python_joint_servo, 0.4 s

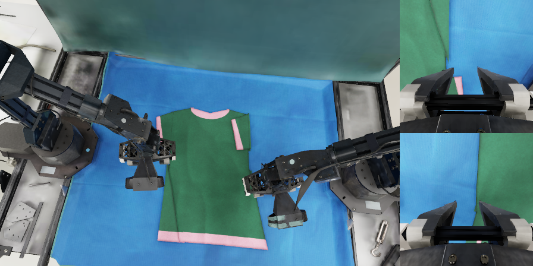R joints 14 3 32 0 58 -91, -68 -167 78, 1 -6 -100, -25 97 -6, 41. L joints -4 0 36 -2 57 77, -27 177 79, -3 5 -100, -17 98 6, 44. Camera -258 20 852, 40 3 -92, 11 -99 2
right.servo_j([0.245, 0.050, 0.558, -0.003, 1.019, -1.588])
right.gripper.move(0.041)
left.servo_j([-0.066, -0.006, 0.629, -0.042, 1.000, 1.347])
left.gripper.move(0.044)

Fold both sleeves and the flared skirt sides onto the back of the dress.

right.servo_j([0.422, 0.131, 0.544, 0.012, 0.949, -1.420])
right.gripper.move(0.040)
left.servo_j([0.116, 0.017, 0.696, -0.006, 0.899, 1.501])
left.gripper.move(0.037)
